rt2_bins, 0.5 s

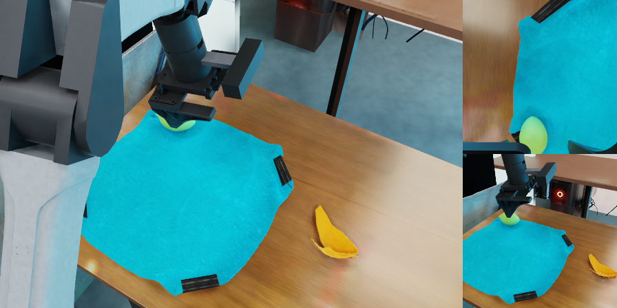R 434 187 77, 15 -11 -98, -96 -26 -12, 74. Camera 52 -203 610, 50 38 -77, 60 -80 0

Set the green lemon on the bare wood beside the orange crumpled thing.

0 130 142 127 128 127 134 0
